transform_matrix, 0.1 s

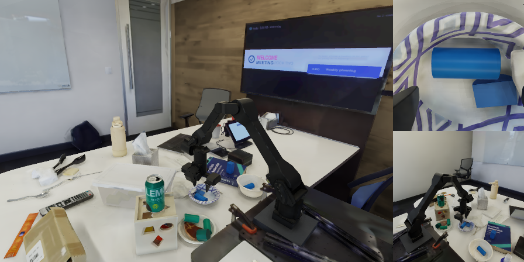R 394 -24 82, -1 -7 -100, 99 13 -2, 67. Camera -179 566 636, 68 -65 -33, -68 -73 4
matrix: -0.131 0.991 -0.012 0.394 0.989 0.130 -0.070 -0.024 -0.067 -0.021 -0.998 0.082; gripper: 0.067

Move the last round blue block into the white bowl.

matrix: -0.137 0.991 -0.007 0.393 0.988 0.136 -0.078 -0.024 -0.077 -0.017 -0.997 0.077; gripper: 0.068
